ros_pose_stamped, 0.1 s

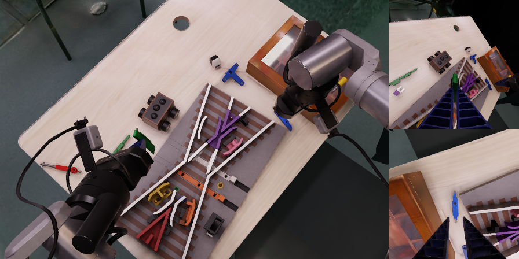R 394 -446 66, -4 0 -100, -9 100 0, 25. L 451 -85 213, 57 -59 -58, -29 -80 53, 7. Camera 169 -56 1024, 29 -16 -94, -48 -88 0
right_pose: {position: {x: 0.3939, y: -0.4458, z: 0.0660}, orientation: {x: 0.047, y: -0.999, z: 0.000, w: 0.018}}
right_gripper: {position: 0.0249}
left_pose: {position: {x: 0.4511, y: -0.0849, z: 0.2126}, orientation: {x: 0.887, y: -0.042, z: 0.336, w: 0.314}}
left_gripper: {position: 0.0067}

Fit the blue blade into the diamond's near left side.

right_pose: {position: {x: 0.3932, y: -0.4460, z: 0.0657}, orientation: {x: 0.047, y: -0.999, z: 0.000, w: 0.018}}
right_gripper: {position: 0.0250}
left_pose: {position: {x: 0.4495, y: -0.0860, z: 0.2078}, orientation: {x: 0.892, y: -0.009, z: 0.320, w: 0.321}}
left_gripper: {position: 0.0000}
